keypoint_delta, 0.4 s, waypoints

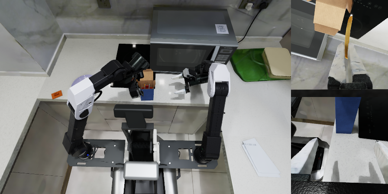R 158 761 512, -94 35 -3, -3 0 100, 97. L -68 626 483, 9 78 62, -97 21 -11, 7. Camera 888, -2 87 49, 100 2 0

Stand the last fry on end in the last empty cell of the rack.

R500500500500500496500500505 L524506493507493507496499502
